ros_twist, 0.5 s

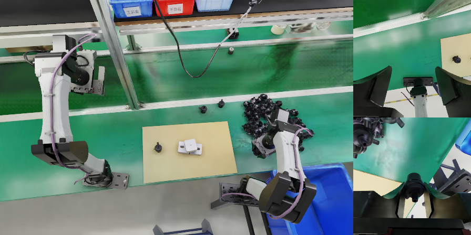R 175 -358 89, 10 -18 -98, -86 -52 1, 33. L 274 351 300, 44 -3 -90, -1 -100 3, 87. Camera -149 -7 947, 47 3 -88, 10 -100 2

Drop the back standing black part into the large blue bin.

right_twist: {linear: {x: -0.075, y: -0.121, z: -0.004}, angular: {x: -0.01, y: 0.01, z: -0.05}}
right_gripper: {position: 0.000}
left_twist: {linear: {x: 0.000, y: 0.000, z: 0.000}, angular: {x: 0.00, y: 0.00, z: 0.00}}
left_gripper: {position: 0.087}
